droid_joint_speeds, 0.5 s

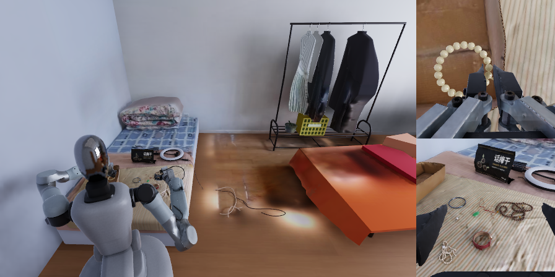R joints -96 62 72 136 40 -34 -23, 418 -326 252, 93 26 -26, 27 -96 0, 92. L joints -28 -65 69 -77 -133 29 -53, 678 55 100, 50 -7 -86, -14 -99 0, 9. Camera -924 -256 1275, 82 -29 -49, -33 -94 0

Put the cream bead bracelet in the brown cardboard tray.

[0.00, 0.00, 0.00, 0.00, 0.00, 0.00, 0.00, 0.00, 0.06, -0.01, 0.15, 0.10, 0.09, -0.10, 0.19, 1.00]
